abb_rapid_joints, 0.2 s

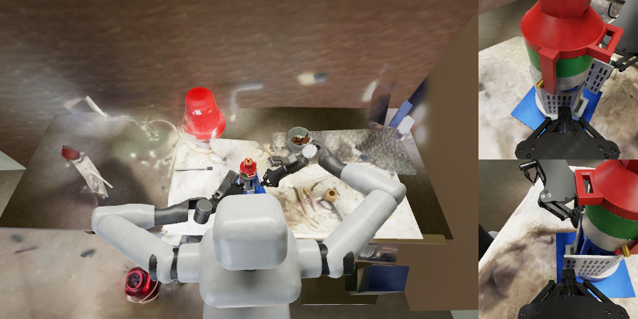R joints 90 50 -114 -86 58 -10 60, 370 -81 100, -23 78 -57, 96 29 0, 0. L joints -65 56 103 -132 -75 9 38, 369 7 98, 64 -59 -50, -67 -74 0, 0. Camera -124 25 1135, 52 -1 -86, -3 -100 -1
T_ROB_R: MoveAbsJ [89.8,49.6,-114.2,-85.6,57.5,-10.0,60.2], vmax, fine, tool0;
T_ROB_R: g_MoveTo 0.0;
T_ROB_L: MoveAbsJ [-65.0,56.1,102.8,-132.3,-74.5,8.8,37.8], vmax, fine, tool0;
T_ROB_L: g_MoveTo 0.0;

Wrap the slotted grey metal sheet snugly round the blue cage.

T_ROB_R: MoveAbsJ [90.0,50.2,-114.4,-88.3,57.6,-8.3,57.8], vmax, fine, tool0;
